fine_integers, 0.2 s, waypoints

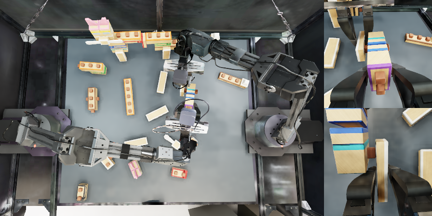R 188 -102 60, -55 -5 -83, 13 98 -15, 15. L 98 -118 104, 87 -19 -45, -14 -98 15, 31. Camera 0 0 850, 11 -2 -99, 0 -100 2
18839,-10156,5996,-2221,-25551,1403,1487,9777,-11796,10435,25149,-553,15230,3130

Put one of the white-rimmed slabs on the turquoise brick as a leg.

18932,-10263,6484,-2186,-25628,1340,0,9884,-11608,10229,25218,-531,15207,0
